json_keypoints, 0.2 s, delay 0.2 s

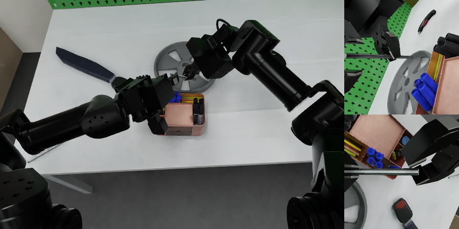R 499 -41 181, -13 62 -77, 89 41 18, 7. L 451 16 245, 78 -46 -42, 26 85 -45, 37. Camera -1 -1 857, 46 2 -89, -3 -100 -4
{"right": {"points": [514.9, -115.5, 273.9, 486.7, -46.6, 178.9, 510.9, -35.4, 183.6]}, "left": {"points": [357.2, 71.9, 295.3, 458.4, 40.7, 232.0, 443.6, -7.8, 257.7]}}

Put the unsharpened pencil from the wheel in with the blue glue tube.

{"right": {"points": [514.8, -115.1, 272.4, 489.1, -44.3, 178.4, 507.0, -36.1, 181.8]}, "left": {"points": [368.9, 63.7, 288.5, 470.2, 33.1, 225.1, 455.2, -16.0, 251.0]}}
